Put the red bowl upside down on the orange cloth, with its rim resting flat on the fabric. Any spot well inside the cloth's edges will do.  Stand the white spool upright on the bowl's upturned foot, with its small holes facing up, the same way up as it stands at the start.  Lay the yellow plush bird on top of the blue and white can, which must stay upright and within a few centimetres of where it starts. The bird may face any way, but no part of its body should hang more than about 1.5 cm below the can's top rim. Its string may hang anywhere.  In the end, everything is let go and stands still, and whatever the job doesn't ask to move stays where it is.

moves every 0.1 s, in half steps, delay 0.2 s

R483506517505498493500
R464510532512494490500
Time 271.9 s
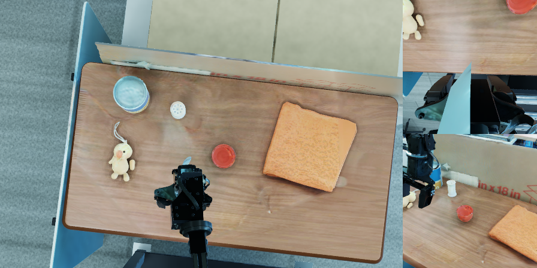C586 R487788237488596476401492515050

R447514543518490488500
R440516547521490488500
R440516544521492488500
R439520542521494491500
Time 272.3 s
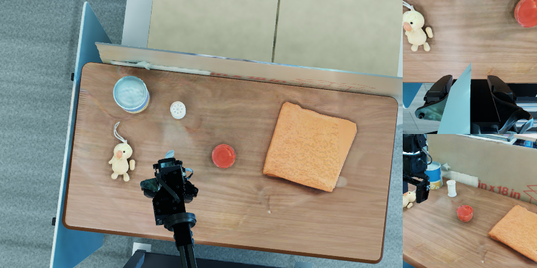C586 R480790244497599485401499513050

R440522544523496494500
R443522544525498495500
R449526536522498498500
R458528531517500499500
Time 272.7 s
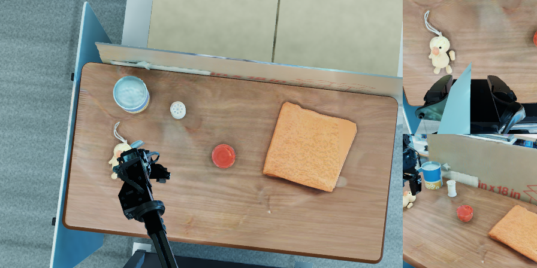C586 R469795253504600500401504513050

R466524525514500501500
R474518521511500501500
R480514516508500501500
R483510514508500501500
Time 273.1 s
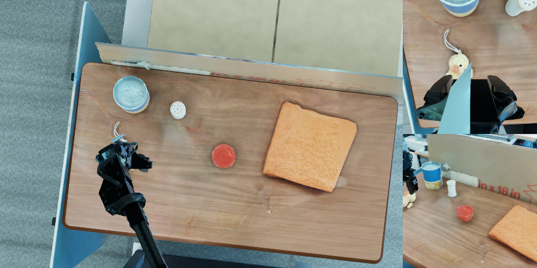C586 R462800258505599510401504515050

R489504509507498502500
R494506505505498503500
R497510505
R497514503503500500500
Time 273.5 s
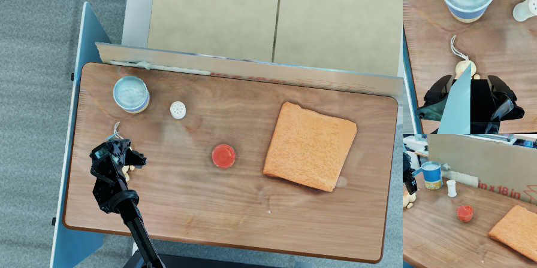C586 R460802260505599514401503515050

R498514501504502499500
R498514501
R497506500
R500504497
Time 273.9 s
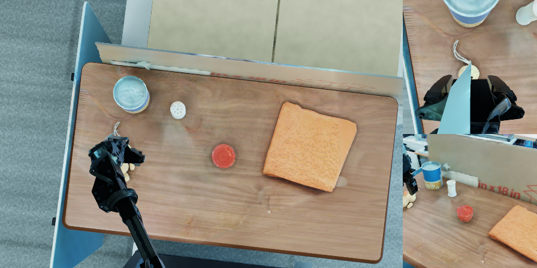C586 R459803262505598517401502517050

hold
hold
hold
R504514502
R508524506500502500500
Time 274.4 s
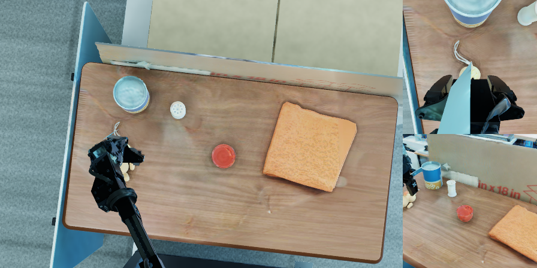C586 R459804262505598517401502517050

R507522505
R505520503
R504518502
R504516502
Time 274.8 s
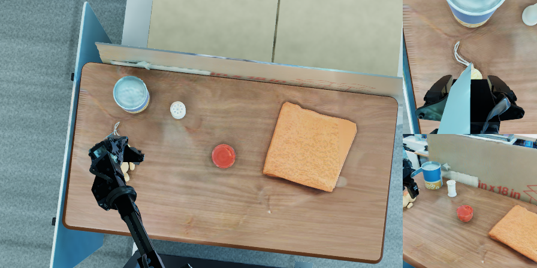C586 R459808262505598517401502516050

R507516502498502501500
R505510503
R504512502498502501495
R504514502498500501495
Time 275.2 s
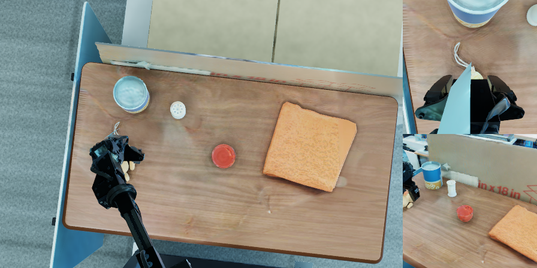C586 R459811263505598517401502516050

R504512502498500501495
R504506502498502501495
R503504500500502500495
R503502500500500500495
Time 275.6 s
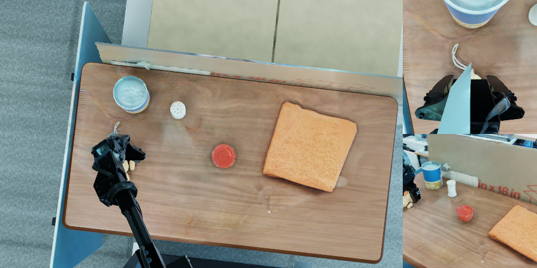C586 R459812263505599516401502516043

R503502500500500503495
R503500500501500502495
R503500500500500500495
R502500499498500501495
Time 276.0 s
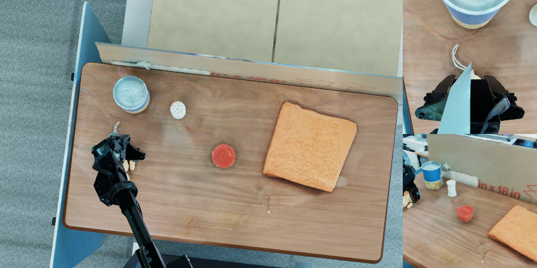C586 R459813263504598517401502516037

R502500499498500501495
R503500500500500500495
R503500500500500500495
R503500500498500501495
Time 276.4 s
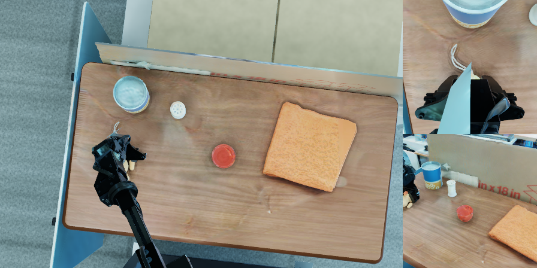C586 R459813263504598517401502516031

R502500499498500501495
R503498500500502500495
R503500500500500500495
R500500500500500500495
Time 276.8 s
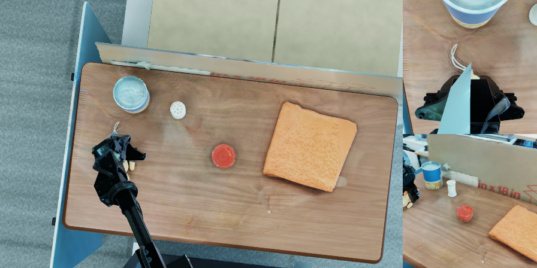C586 R459813263504598517401502516026

R503500500498500501495
R503498500498500501495
R502498499500500500508
hold
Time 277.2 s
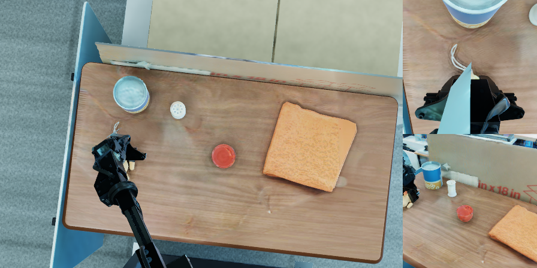C586 R459813263504598517401502517025

hold
hold
R497472503501500502500
R491444505506500501500
R492410512504486502500
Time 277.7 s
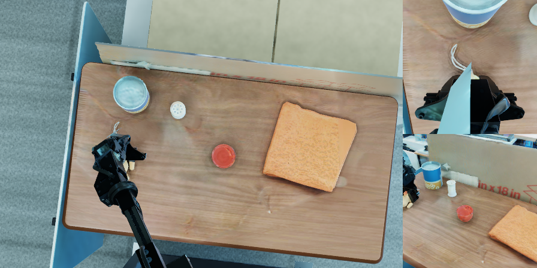C586 R459813263505599516401502517025

R497386518503474503500
R503384544503472503500
R508394561500474503500
R514432574500482503500
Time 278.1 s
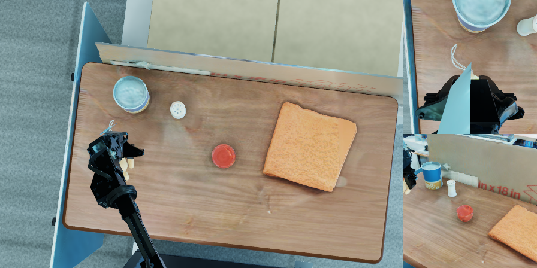C586 R459795265504599516400504501025

R512466578501486504500
R511488574498486504500
R510506566500486503500
R508520558501486502500
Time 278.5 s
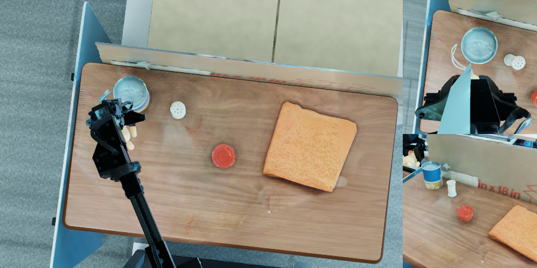C586 R461784280501599517401503489025

R507528543498488501500
R505522535500490503500
R506514529500492503500
R502508524500492503500
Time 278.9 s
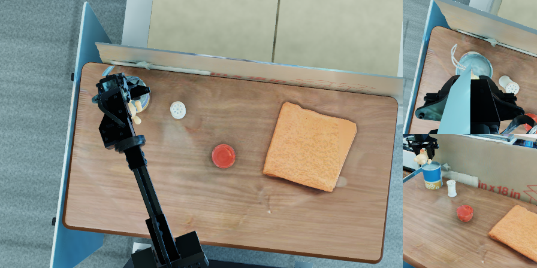C586 R462788289499599517402503480025

R500504516
R502508509
R501510504500496503500
R502512506501494502500
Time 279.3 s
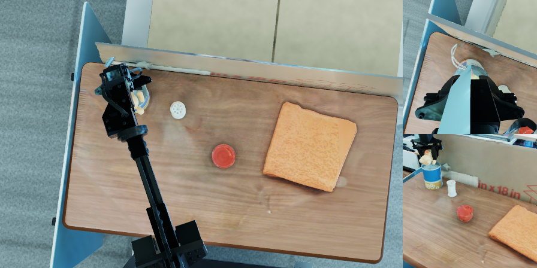C586 R463790292499599517403503477025

R501512504500494503500
R499514506500494503500
R499510506
R502504506
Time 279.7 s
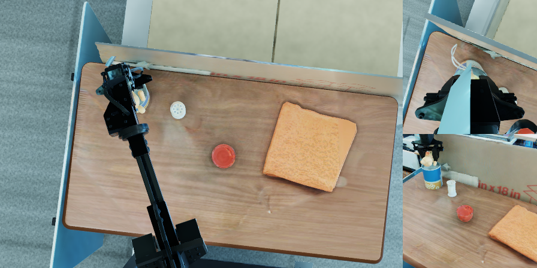C586 R463792292498599516404502474025

hold
hold
hold
hold
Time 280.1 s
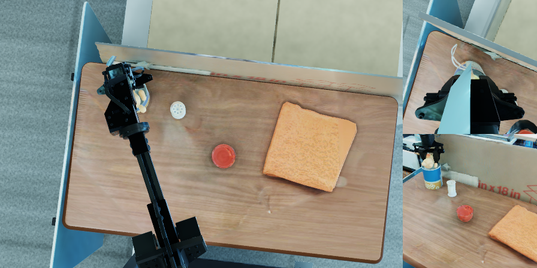C586 R463793292498599516404502474025

hold
hold
hold
hold
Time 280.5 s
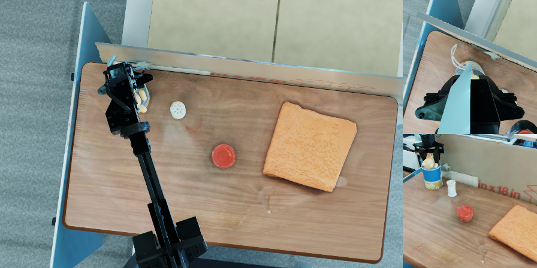C586 R463793292497599515404501473025

R499500498500500500525
R500500500500500500525
R499500498500500500516
hold
hold
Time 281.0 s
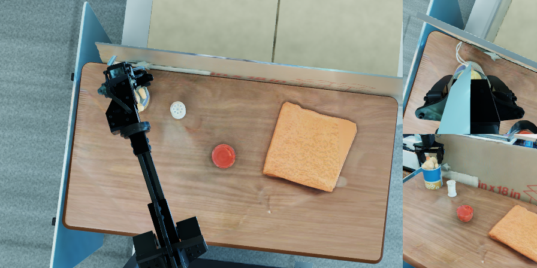C586 R463793293497599516404501473049

hold
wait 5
R508478491
R514458479501502502500
R526456469515504506500
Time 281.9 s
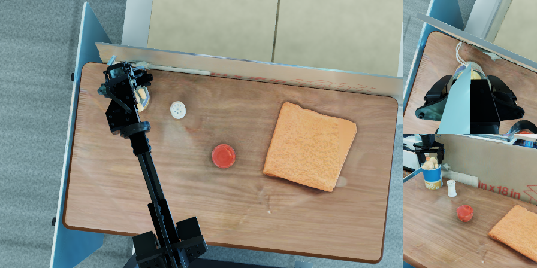C586 R463793293497599516404501473049

R536460465528506508500
R545472453530506509500
R549476450532508510500
R551484445533508509500
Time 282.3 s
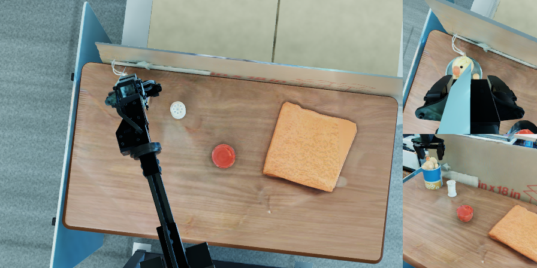C586 R469785287492594532403501476049

R553488444535510508500
R554496443535512508500
R554502443535512508500
R555506444535512505500
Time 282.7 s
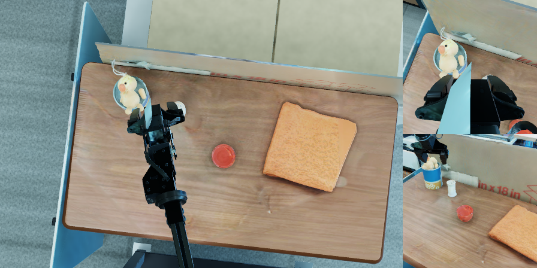C586 R478783277489582556402499481049

R555510444535514505500
R554516449534514503500
R554522449534516503500
R550528451531516503500
